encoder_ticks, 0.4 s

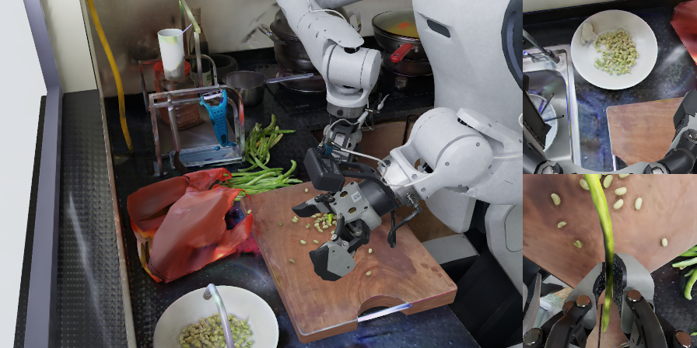R joints -19 -55 -6 -121 -26 42 77, 253 -56 94, 7 9 -99, 74 -67 0, 7. L joints 90 -85 -94 -126 79 -7 -63, 458 251 218, 81 -10 -57, -13 -99 -1, 121. Camera 682 762 715, -25 -79 -56, -95 30 0
1837,1420,1975,676,1747,2531,2924,7,3067,1079,978,609,2948,1965,1331,121

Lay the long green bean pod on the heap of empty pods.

1922,1649,1905,605,1710,2205,2857,3,3067,1079,978,609,2948,1965,1331,121
